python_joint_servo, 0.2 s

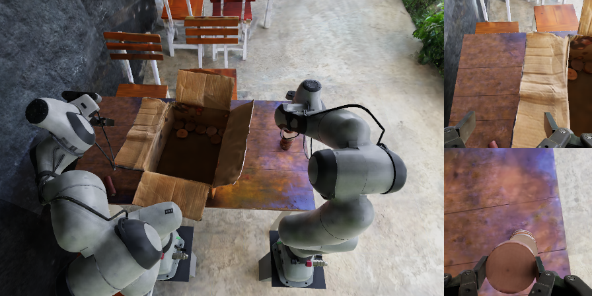R joints -3 0 3 -136 -2 144 11, 537 -282 184, 15 -3 -99, -14 -99 1, 61. L joints 22 -41 16 -148 -9 132 42, 379 526 389, 49 -1 -87, -2 -100 0, 87. Camera -188 20 1242, 49 2 -87, 5 -100 0
right.servo_j([-0.048, 0.001, 0.059, -2.375, -0.044, 2.508, 0.186])
right.gripper.move(0.061)
left.servo_j([0.385, -0.712, 0.273, -2.591, -0.159, 2.297, 0.732])
left.gripper.move(0.087)

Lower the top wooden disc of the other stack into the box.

right.servo_j([-0.007, -0.118, 0.096, -2.293, -0.023, 2.301, 0.248])
right.gripper.move(0.040)
